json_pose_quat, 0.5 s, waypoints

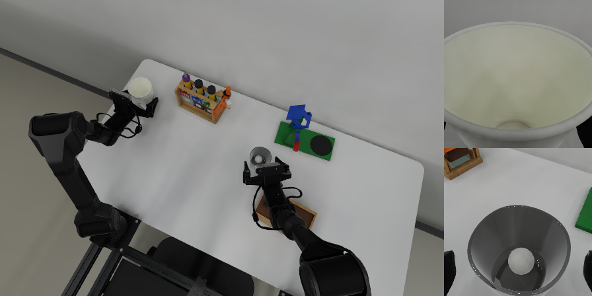R 381 -43 68, 71 48 -52, 55 -83 0, 100. L 440 461 64, 95 2 -31, 2 -100 1, 99. Camera 109 -19 869, 31 14 -94, 42 -91 0
{"right": {"position": [0.381, -0.043, 0.068], "rotation": [0.144, -0.834, -0.251, -0.470], "gripper": 0.100}, "left": {"position": [0.440, 0.461, 0.064], "rotation": [0.005, -0.808, -0.011, -0.589], "gripper": 0.099}}

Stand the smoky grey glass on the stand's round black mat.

{"right": {"position": [0.396, -0.035, 0.058], "rotation": [0.143, -0.833, -0.248, -0.473]}, "left": {"position": [0.372, 0.458, 0.118], "rotation": [0.002, -0.805, 0.001, -0.594], "gripper": 0.100}}
